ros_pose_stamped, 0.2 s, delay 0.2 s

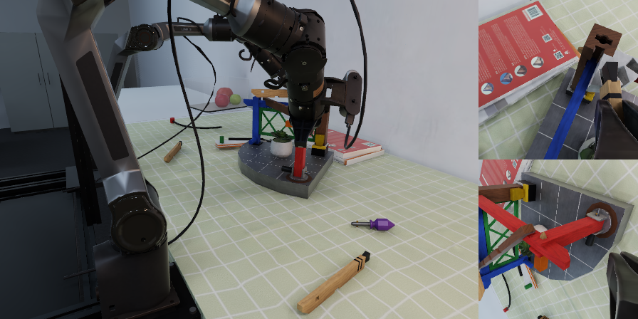R 342 -200 181, 48 52 -71, -49 -51 -71, 0. L 503 49 215, 60 -36 -72, -51 -86 0, 9. Camera -46 -676 337, 42 84 -34, 89 -45 0
right_pose: {position: {x: 0.3416, y: -0.1999, z: 0.1809}, orientation: {x: -0.859, y: 0.341, z: -0.138, w: 0.357}}
right_gripper: {position: 0.0000}
left_pose: {position: {x: 0.5026, y: 0.0491, z: 0.2152}, orientation: {x: 0.893, y: -0.244, z: 0.364, w: 0.100}}
left_gripper: {position: 0.0087}

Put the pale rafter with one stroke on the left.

right_pose: {position: {x: 0.3418, y: -0.1999, z: 0.1810}, orientation: {x: -0.858, y: 0.342, z: -0.138, w: 0.357}}
left_pose: {position: {x: 0.5028, y: 0.0479, z: 0.2117}, orientation: {x: 0.892, y: -0.244, z: 0.368, w: 0.101}}
left_gripper: {position: 0.0000}
